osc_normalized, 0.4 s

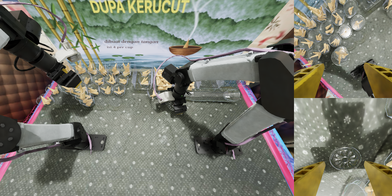R 214 -135 21, 0 -1 -100, 98 21 0, 90. L 217 335 215, 20 -15 -97, -58 -81 1, 90. Camera -82 5 557, 52 2 -85, 3 -100 -1

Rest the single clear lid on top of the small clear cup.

[0.001, -0.001, -0.040, 0.000, 0.000, 0.000, -0.92, 0.000, 0.000, 0.000, 0.000, 0.000, 0.000, -0.91]
